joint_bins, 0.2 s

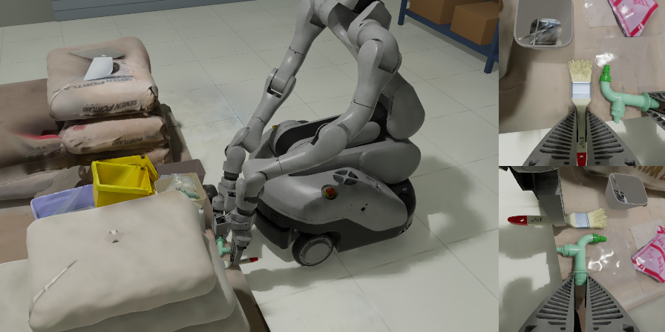R joints -24 4 -49 -46 -29 -31 32, 513 76 -9, 30 28 -91, 94 -22 24, 18. L joints 24 14 24 -55 -36 66 11, 501 207 -13, 16 -5 -99, -10 -99 4, 14. Camera 910 1481 1320, -29 -77 -56, -94 35 0

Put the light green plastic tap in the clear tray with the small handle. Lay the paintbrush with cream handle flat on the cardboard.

128 128 128 128 128 128 128 0 120 136 147 134 126 124 113 0
